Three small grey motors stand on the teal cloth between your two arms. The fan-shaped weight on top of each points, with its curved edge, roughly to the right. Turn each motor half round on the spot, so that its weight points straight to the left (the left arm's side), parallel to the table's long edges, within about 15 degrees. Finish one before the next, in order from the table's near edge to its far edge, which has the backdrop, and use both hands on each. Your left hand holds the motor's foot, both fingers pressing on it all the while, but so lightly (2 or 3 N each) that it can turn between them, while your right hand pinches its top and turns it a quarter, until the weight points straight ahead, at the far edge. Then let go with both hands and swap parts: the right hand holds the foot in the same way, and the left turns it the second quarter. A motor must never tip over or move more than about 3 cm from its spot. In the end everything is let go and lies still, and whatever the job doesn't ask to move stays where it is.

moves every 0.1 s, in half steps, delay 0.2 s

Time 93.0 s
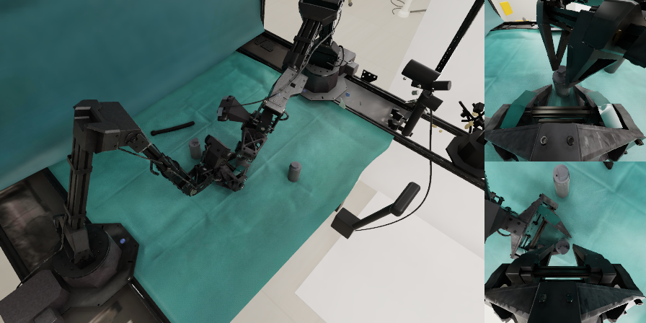C553 R499684397461592508526502597045 L497690398567534566570503428047

L498496498502500500495
L498496500500498498495
L498498498500498500495
L498496500500500500495
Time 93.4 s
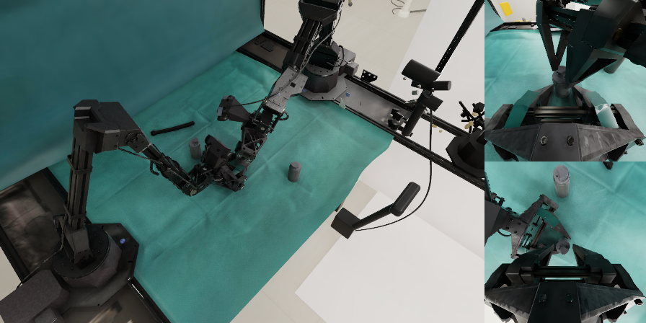C553 R499684397461592508526502597045 L497690398567534566570503428040

L498498498500500500495
L496498500500500500495
L498496498502500500495
L498498500500500500495
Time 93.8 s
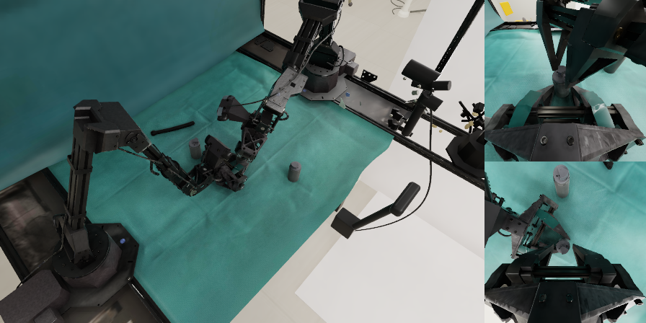C553 R499684397461592508526502597045 L497690398567534566570503428034

R500504502 L498498498500500500495
L496498500500500500495
L498496500500500498509
L496500498
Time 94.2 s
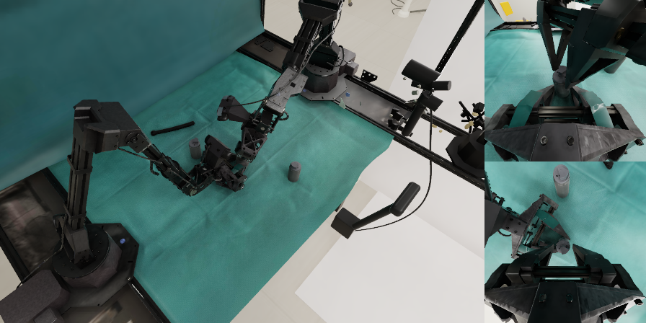C553 R499684397461592508526502597045 L497690398567534566570503428033

L498498498
L498496500
L496498498
L496498500
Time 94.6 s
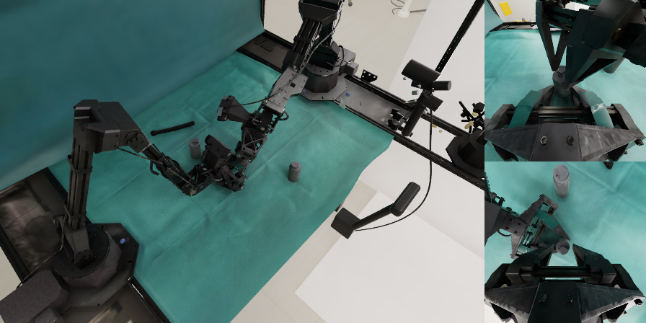C553 R499684397461592509526502597045 L497690398567534566569503428033

hold
L498496500
L496496500
L496496500
L496498498
L496498500
hold
hold
L496498500
L498496500
hold
L498496500
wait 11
R500500500500500500492
R500502500500500500492
R500502502500500500484
R500500500500500500484
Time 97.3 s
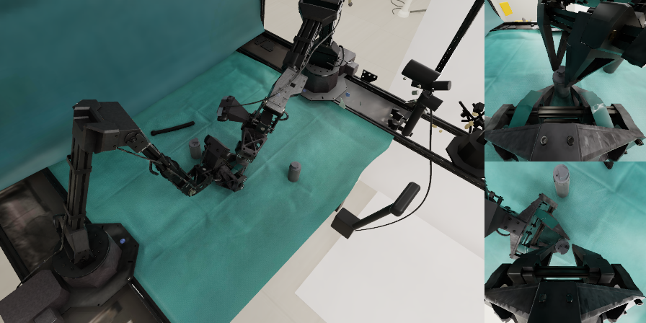C553 R499684397461592509526502597039 L497690398567534566569503428033

R500498504500484500484
R498496504500468500492
R498496504500460500492 L502502496
R500498502498458500492
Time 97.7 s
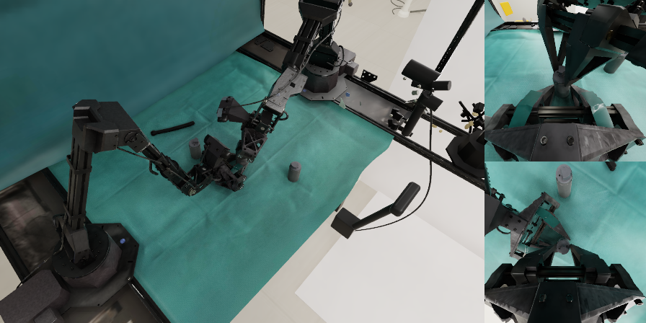C553 R499684397460592505516502599034 L496689398567534566570503428034

R500498502498458500490
R496496500496460500490 L502504498
R498498500498460500490 L502504496
R496500500496460500490 L504504494
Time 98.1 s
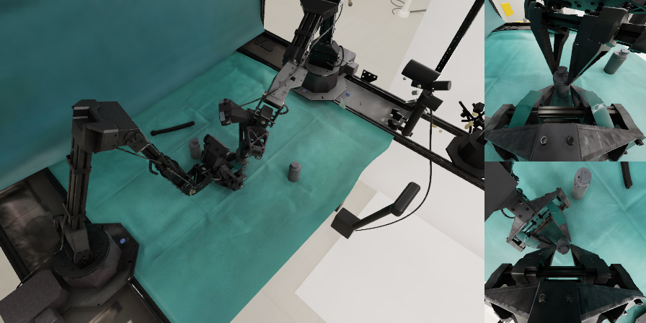C553 R500684398461592494489502599034 L496689398567534567570503429034

R498500500496458500490 L502504496
R498500498498458500490 L504504492
R498500498498460500490 L502506496
R498502498498460500490 L502506494
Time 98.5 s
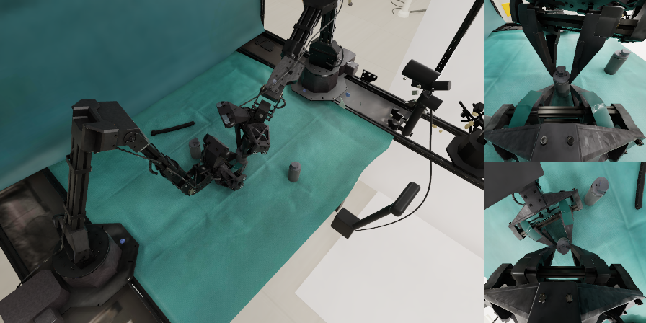C553 R500684399464592484462501592034 L496689399566533567570502429034

R498500498496460500490 L504504496
R500500496496460498490 L502506496
R500500500498460498490 L504506494
R500496498496460500490 L504506494
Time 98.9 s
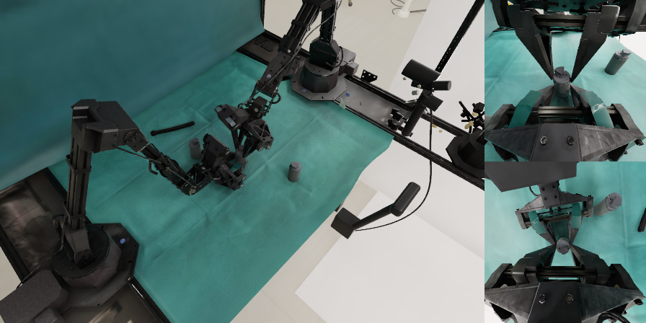C553 R500684399469592474438501578034 L496689399566533567570502429034

R500500498498462498490 L506504494
R498502498498462498490 L506504494
R498504496498462496490 L504504494
R496506496500462496490 L504506494
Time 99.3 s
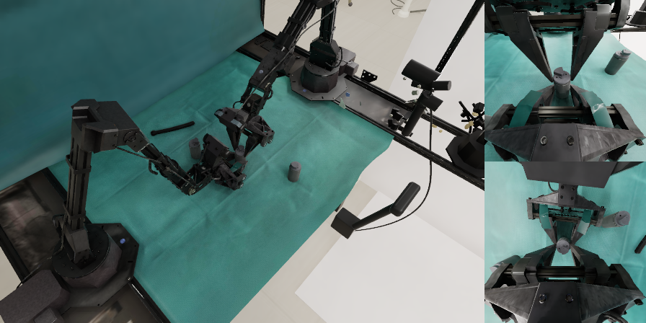C553 R499684400477592467418501558034 L496689399566533567571502429033

R496504496500462496490 L504504494
R496504494498462498490 L506502496
R498506496498462496490 L504506494
R496504496498462496490 L506504494
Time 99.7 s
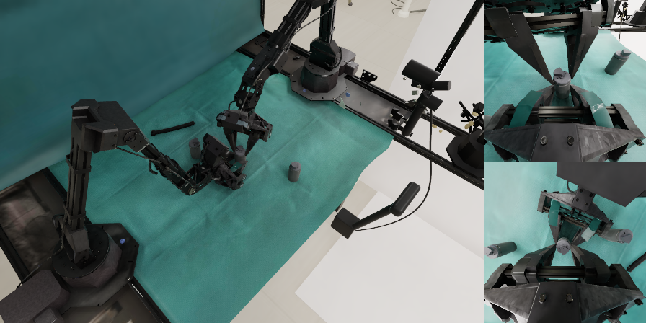C553 R499684400487592462406501533034 L496689399566533567570502429033

R498504496500462496490 L504502496
R496504498500462496490 L504504496
R496502498498462498490 L504504494
R498506500500462496490 L502504496
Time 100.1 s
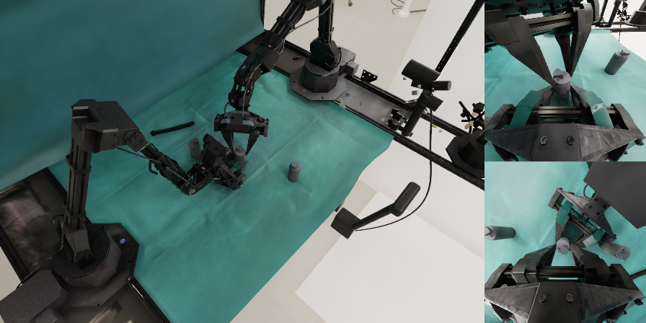C553 R499684400498592461400501507034 L496689399566533567570502429033

R498504498500462496490 L504504496
R498504498500460496490 L504506494
R496502496498476498490 L504508494
R498504498498492496490 L502506496
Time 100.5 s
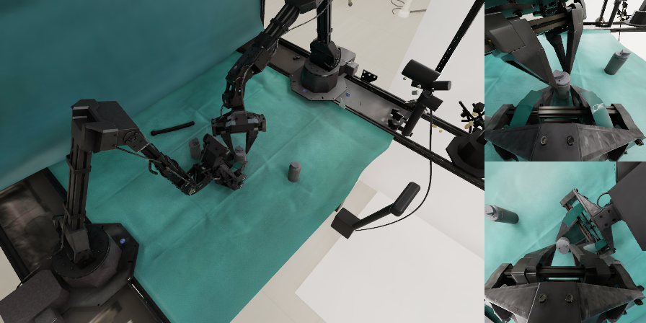C553 R498684400509592462402501480034 L496689399566533567570502429033

R498504498 L502506494
R498504498 L502508494
R496504498 L502508494
R500504496 L502506494
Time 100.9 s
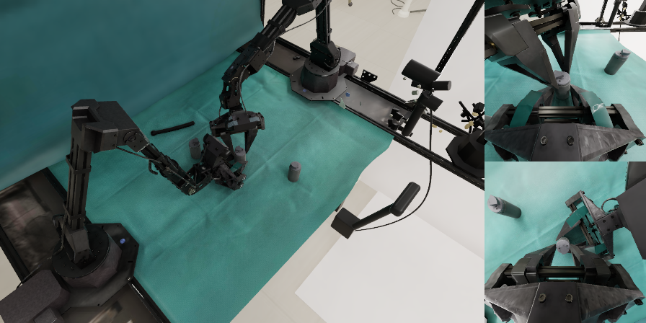C553 R498684401511592462403501476034 L496689399567533567570502429033

R498506498 L502504498
R498504498 L502506496
R498506498 L502506494
R498504498 L504506494
R498506498 L506504496
R498504498 L504504494
R500504498 L504506494
R498504496 L504506494
R498504496 L504504494
R498504498 L504506496
R498504498 L502506494
R496502498 L502504496
R500504496 L502504496
R498504498 L502506496
R496504496 L504502496
R498504498 L504504496
R498506498 L504506494
R500504496 L504506494
R498504498 L504504494
R498504496500502498514 L504504494500500502522
R498504498500502498513 L502502498500500502522
R498502498500502498509 L502504496500502502512
R496498494
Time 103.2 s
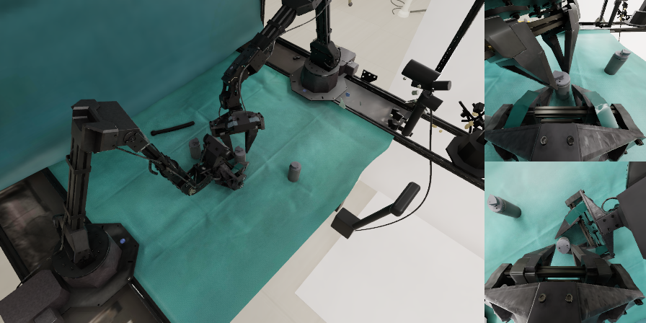C553 R498685401511592462403502475045 L496689398566534567570502429053

R498482502494512504507 L483492483498502504500
R499464510491522513507 L466482466498502508500
R501456516485532521509 L462476462497504516500
R505458518483536523506 L466476468495506524500
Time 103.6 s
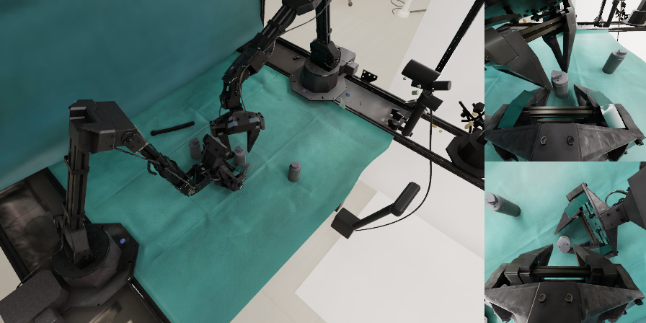C553 R498684403507592462402499480052 L494687396567535566570503428054

R513466515481536523506 L474474473493508526500
R519472515481534523500 L477472477493510526500
R525480517479532521500 L479472483493510526500
R527484517475534521500 L481470487494510528500
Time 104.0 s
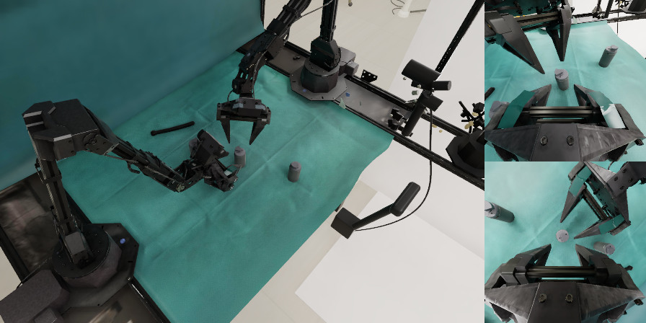C553 R499679407484588454401484503059 L490680392564545562565511425054

R527494521473534520500 L484468497494510528500
R531498518471530518500 L488462507493510526500
R531510518469530516500 L495464514492512529500
R529516516467530514500 L501466518488516529500
